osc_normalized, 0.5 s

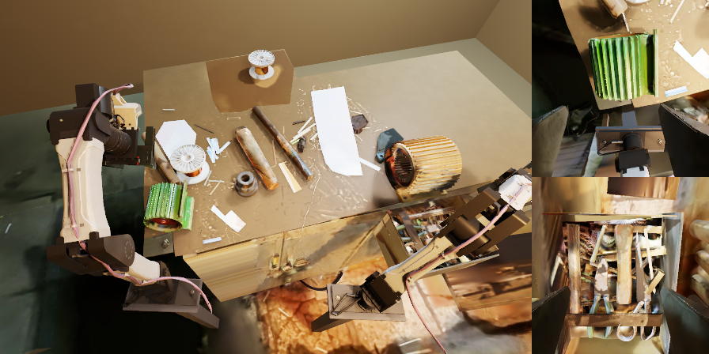R 280 -748 241, 15 -54 -83, -97 -26 -1, 86. L 275 358 455, 45 0 -89, 1 -100 1, 87. Camera -149 -11 1064, 54 2 -84, 4 -100 0

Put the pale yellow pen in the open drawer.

[0.004, -0.004, 0.010, -0.004, 0.004, 0.002, -0.99, 0.000, 0.000, 0.000, 0.000, 0.000, 0.000, -1.00]
